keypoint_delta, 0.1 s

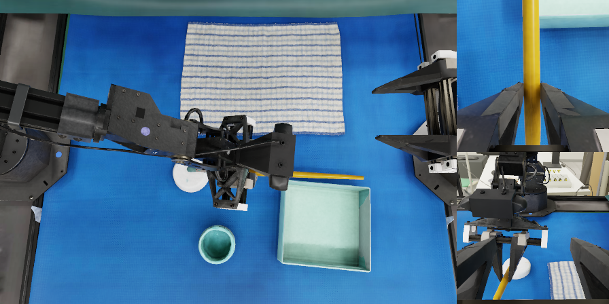R 198 382 136, -100 -1 1, 2 -2 100, 59. L 40 564 89, 49 87 -5, -11 0 -99, 12. Camera 666, -1 98 22, 100 1 0

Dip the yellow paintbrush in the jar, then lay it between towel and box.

L547509515481510516477511493
